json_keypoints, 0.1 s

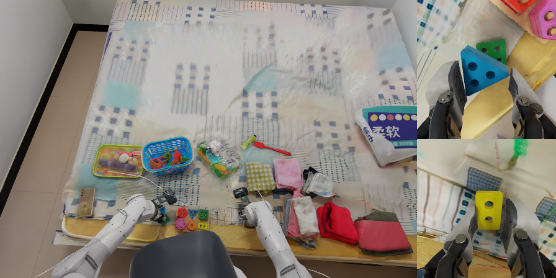R 391 -252 13, 27 8 -96, 26 -96 0, 26. L 386 161 79, 13 -24 -96, -87 -50 0, 50. Camera 55 -38 1428, 47 -3 -88, -6 -100 0
{"right": {"points": [359.0, -260.9, 128.4, 384.8, -229.3, 13.2, 397.0, -274.1, 13.0]}, "left": {"points": [370.7, 189.8, 194.6, 356.1, 144.0, 79.2, 416.6, 178.8, 78.9]}}

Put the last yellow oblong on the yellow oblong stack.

{"right": {"points": [359.0, -260.8, 128.7, 385.8, -232.5, 13.5, 396.2, -270.7, 13.3]}, "left": {"points": [381.6, 134.8, 211.3, 359.7, 94.4, 96.0, 421.1, 111.0, 96.0]}}
